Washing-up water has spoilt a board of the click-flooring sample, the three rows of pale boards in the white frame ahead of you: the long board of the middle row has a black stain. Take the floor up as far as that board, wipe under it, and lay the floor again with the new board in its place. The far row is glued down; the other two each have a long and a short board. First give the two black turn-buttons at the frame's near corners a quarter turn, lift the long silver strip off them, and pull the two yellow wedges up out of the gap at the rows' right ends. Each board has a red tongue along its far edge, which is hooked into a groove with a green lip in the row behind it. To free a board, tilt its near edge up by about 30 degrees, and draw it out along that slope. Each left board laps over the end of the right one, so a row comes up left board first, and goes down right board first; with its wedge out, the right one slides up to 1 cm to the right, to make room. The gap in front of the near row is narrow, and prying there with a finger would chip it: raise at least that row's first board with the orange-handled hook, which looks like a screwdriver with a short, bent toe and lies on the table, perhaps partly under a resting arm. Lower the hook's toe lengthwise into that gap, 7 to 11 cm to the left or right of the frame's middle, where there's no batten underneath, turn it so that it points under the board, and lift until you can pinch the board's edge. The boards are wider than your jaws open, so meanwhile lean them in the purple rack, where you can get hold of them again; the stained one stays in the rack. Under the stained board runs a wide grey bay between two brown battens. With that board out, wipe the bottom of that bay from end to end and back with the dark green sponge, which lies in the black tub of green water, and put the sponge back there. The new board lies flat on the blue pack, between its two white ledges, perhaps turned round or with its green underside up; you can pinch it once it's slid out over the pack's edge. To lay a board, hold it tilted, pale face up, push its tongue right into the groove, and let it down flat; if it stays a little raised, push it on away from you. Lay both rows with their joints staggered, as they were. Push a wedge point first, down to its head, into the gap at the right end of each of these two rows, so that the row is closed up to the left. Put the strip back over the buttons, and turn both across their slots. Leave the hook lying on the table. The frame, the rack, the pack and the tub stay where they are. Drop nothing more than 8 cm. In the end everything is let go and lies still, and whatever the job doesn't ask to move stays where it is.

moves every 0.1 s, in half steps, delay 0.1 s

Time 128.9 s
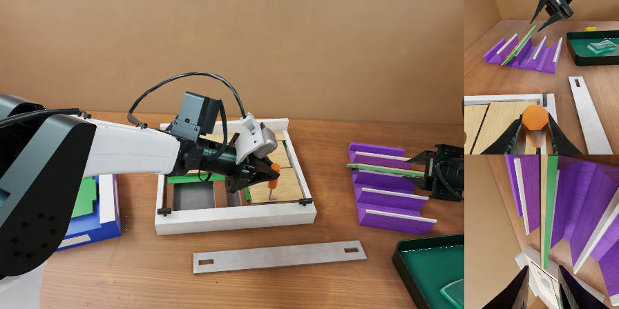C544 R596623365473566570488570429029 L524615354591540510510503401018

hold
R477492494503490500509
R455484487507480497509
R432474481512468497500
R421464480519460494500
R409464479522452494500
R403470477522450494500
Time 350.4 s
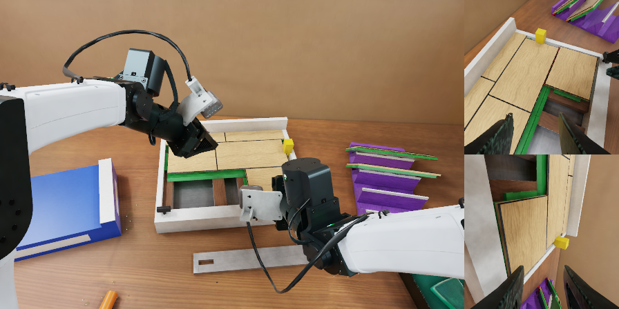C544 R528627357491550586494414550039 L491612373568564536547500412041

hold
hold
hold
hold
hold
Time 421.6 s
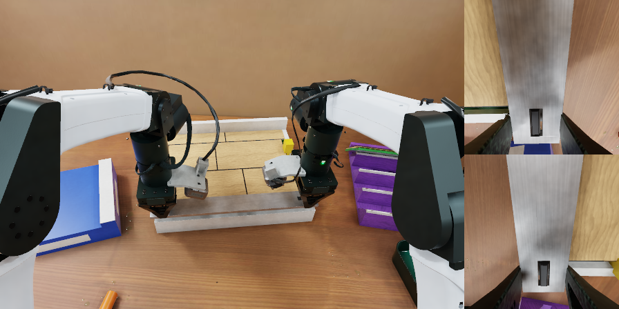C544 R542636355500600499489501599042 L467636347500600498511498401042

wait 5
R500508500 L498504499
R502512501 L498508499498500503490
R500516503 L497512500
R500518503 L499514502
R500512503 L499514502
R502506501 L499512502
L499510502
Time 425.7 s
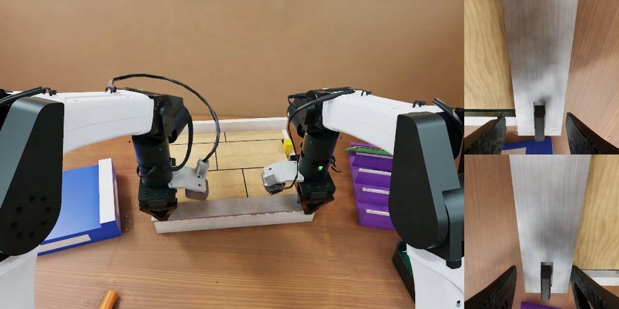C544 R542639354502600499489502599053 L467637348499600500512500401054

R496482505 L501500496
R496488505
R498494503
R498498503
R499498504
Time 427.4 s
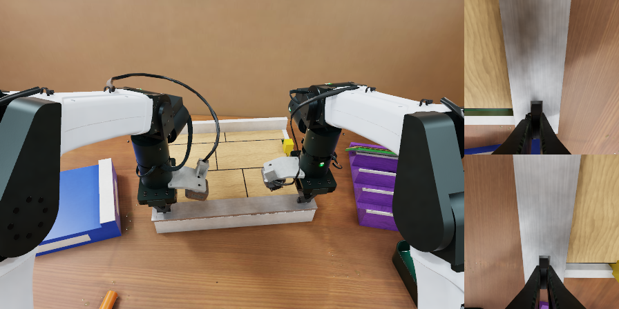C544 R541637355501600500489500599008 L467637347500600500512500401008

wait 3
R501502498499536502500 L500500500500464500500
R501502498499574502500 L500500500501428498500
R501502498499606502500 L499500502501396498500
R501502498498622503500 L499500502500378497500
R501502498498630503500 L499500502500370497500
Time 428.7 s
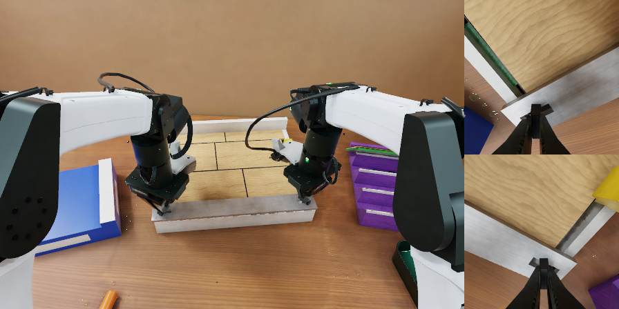C544 R542637355501600500578499562008 L467637347500600500590500457008

R498502496498592503500 L499500502498408499500
R500502497499558502500 L499500502500442500500
R500502497499530502500 L499500502500470500500
R501502496497516500500 L499500502500484500500
R501502496497510500500 L499500502500490500500
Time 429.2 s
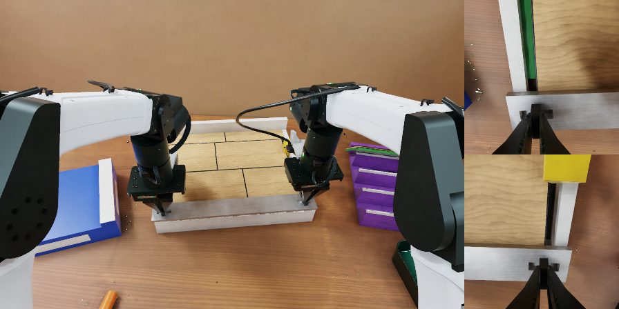C544 R542637355501600500599499515008 L467637347500600500600500508008

R500502497499508502500 L500500500500494500500
hold
R498502496
R498502496
R498502496
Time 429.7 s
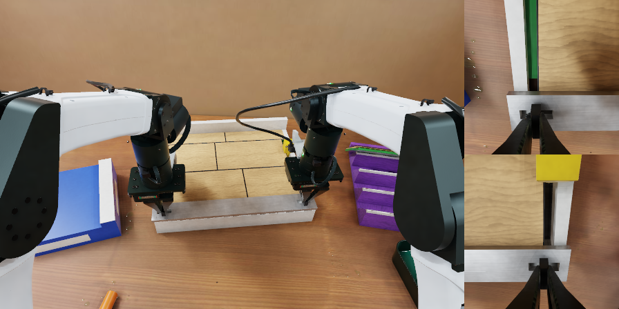C544 R542637355501600500599499511008 L467637347500600500599500512008

R498502496
R498502496
R498502496
R500502497
R498502496
R498502496
R498502496
hold
R500502497
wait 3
R500502497498498499528 L500500500500500500528
R501502498498498499528 L500500500500500500528
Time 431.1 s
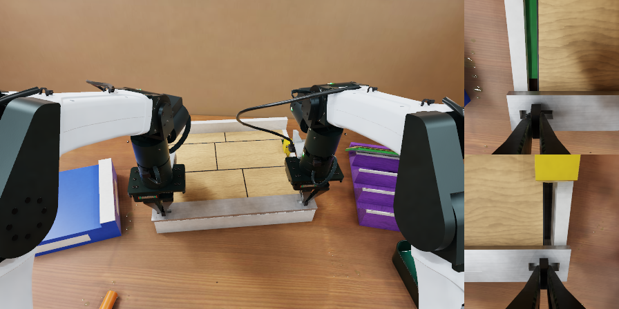C544 R542637355500600500599500510008 L467637347500600500599500512008

R503500502501498498516 L500500500500500500515
R506498505
R506498505
R506498505
R504478508508500496500 L500480503506500499500
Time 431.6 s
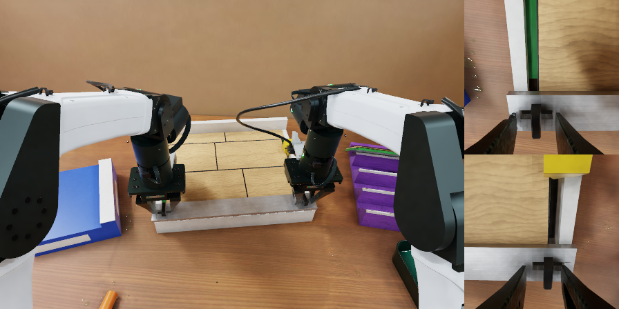C544 R541637354498600499599502511035 L467637347500600500599500512035

R503458510513500499500 L503460507512500497500
R504442505514502498500 L504446501512500497500
R506430499516502499500 L505442494510500497500
R506424477507502497500 L504440474
R509422460500500497500 L509434460499500502500
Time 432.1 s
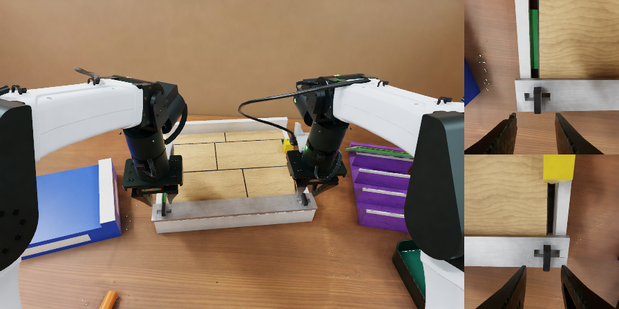C544 R541632355498600504599502511035 L467630347502600505599498512035

R510422453498500496500 L511426454497500500500
R506418458501500498500 L513426458497498500500
R504426468504500498500 L514434478
R501436478 L515444486504498498500
R498458496507500497500 L512462497
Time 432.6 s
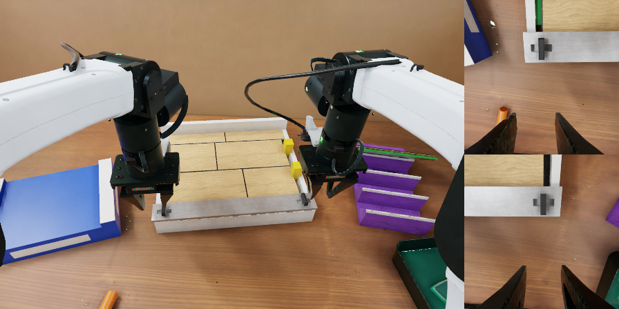C544 R544617343499600497599502511035 L467617334500600498599500510035

R496472502506500499500 L510478507506498499500
R496482509506502499500 L509486511506498499500
R497484508506502499500 L509488511506498499500
R497484508506502499500 L509488511506498499500
R495484506506502499500 L508488513506498499500
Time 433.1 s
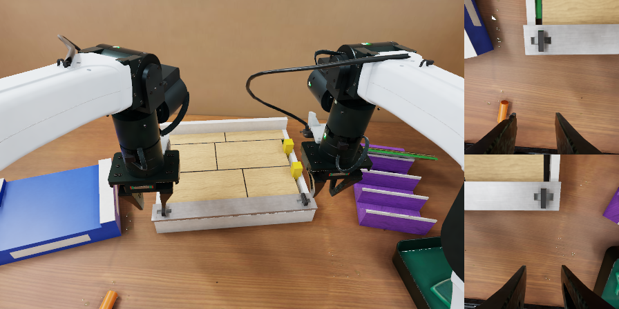C544 R544615342499600498599502511035 L468614333500600498599501510035

R496488505 L506490509
R498492503 L503496507
R500494503
R500494503
hold
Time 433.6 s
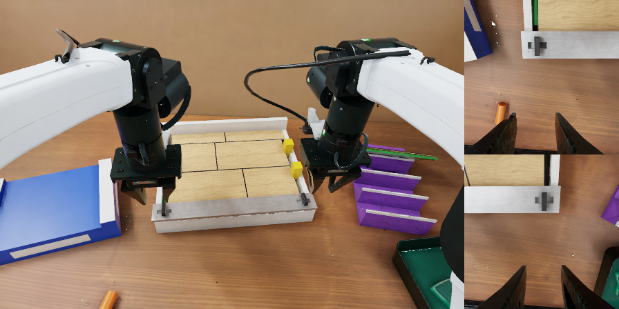C544 R543613343499600499599501510035 L469612334501600500599499511035

hold
hold
hold
hold
hold
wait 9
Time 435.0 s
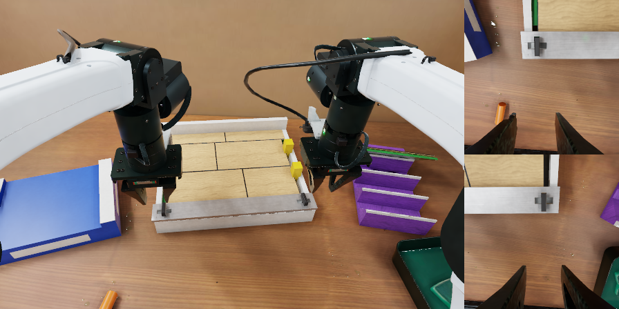C544 R543613343499600500599501510035 L469613334500600500599500511035

done
